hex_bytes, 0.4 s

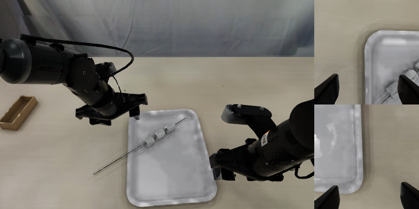R 149 411 212, -25 95 19, 97 23 8, 68. L -95 411 367, 19 92 35, 97 -23 5, 69. Camera 491, -1 71 71, 100 2 0

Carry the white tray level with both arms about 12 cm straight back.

7E67F08337EF7C77FC5227E281684D81F7DC813526
